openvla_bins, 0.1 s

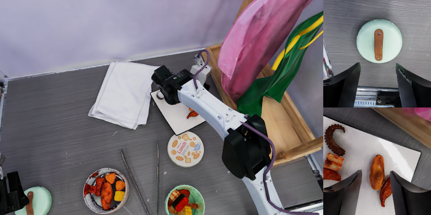R 133 -38 801, 59 -16 79, 72 54 -43, 49. L -431 278 605, -8 16 98, 96 -24 11, 57. Camera 769, 0 -43 -90

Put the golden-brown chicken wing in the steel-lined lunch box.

130 133 134 126 129 128 143 128 128 128 128 128 128 168
